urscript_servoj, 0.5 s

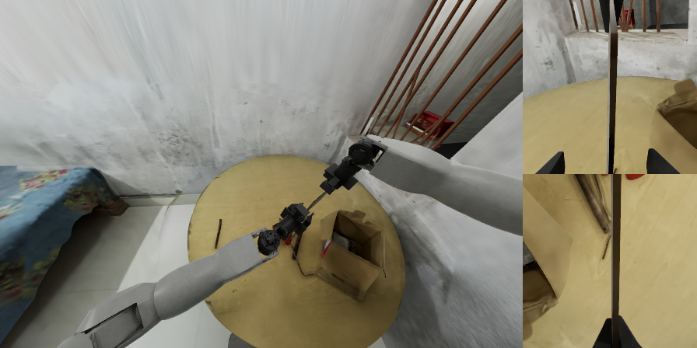R joints -74 -61 77 110 8 -9 80, 558 -215 376, 16 13 -98, 75 62 21, 3. L joints 26 35 -62 -115 28 13 -13, 499 -120 315, 65 -75 -8, -75 -63 -21, 50. Torso joints -240. Base. Camera 156 62 817, 74 0 -67, 0 -100 0
servoj([-1.2965, -1.0660, 1.3355, 1.9283, 0.1454, -0.1554, 1.4021]) # right
rq_move(247) # right
servoj([0.4477, 0.6114, -1.0836, -2.0127, 0.4829, 0.2229, -0.2307]) # left
rq_move(114) # left
set_torso([-0.240])
set_base([0.000, 0.000, 0.0000])

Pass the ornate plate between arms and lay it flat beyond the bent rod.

rq_move(255) # right
servoj([0.4691, 0.5695, -1.0884, -1.9682, 0.4829, 0.2274, -0.2244]) # left
rq_move(112) # left
set_base([0.000, 0.000, -0.0004])
